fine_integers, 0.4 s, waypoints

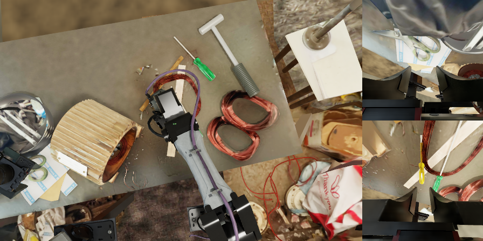R 307 -131 74, 22 12 -97, 49 -87 0, 36. L 223 372 75, 9 11 -99, 76 -65 0, 72. Camera 219 -134 923, 14 -1 -99, -14 -99 0
30655,-13142,7422,-29561,-7758,-3707,3575,22339,37242,7495,-27932,-12898,-2031,7215

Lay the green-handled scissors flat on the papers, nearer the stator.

30554,-12629,4853,-29582,-7767,-3609,4022,21938,37214,4890,-27022,-12498,-4292,7226
